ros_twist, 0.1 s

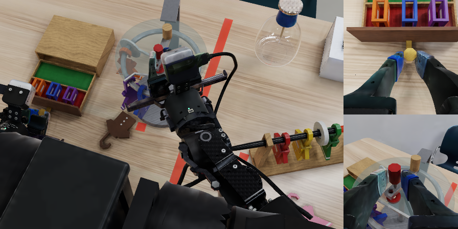R 338 70 212, 78 62 -11, 62 -78 1, 15. L 243 296 24, 75 2 -66, 2 -100 0, 15. Camera -49 -77 800, 43 14 -89, 31 -95 0

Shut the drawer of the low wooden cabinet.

right_twist: {linear: {x: 0.000, y: 0.003, z: 0.072}, angular: {x: -0.04, y: 0.00, z: -0.01}}
right_gripper: {position: 0.000}
left_twist: {linear: {x: 0.138, y: 0.004, z: 0.002}, angular: {x: 0.00, y: 0.00, z: 0.00}}
left_gripper: {position: 0.000}
